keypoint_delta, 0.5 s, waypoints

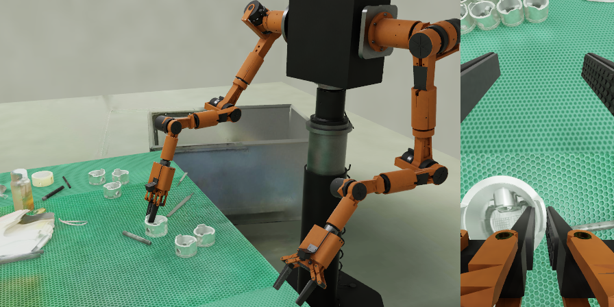R -277 783 1498, -27 92 -29, -73 0 69, 9. L 139 739 1000, -59 67 -45, -60 1 80, 72. Base. Camera 913, 0 34 94, 100 0 0

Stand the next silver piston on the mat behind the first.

R521551444490500509505500497 L500500500499499500499499500 B500500501
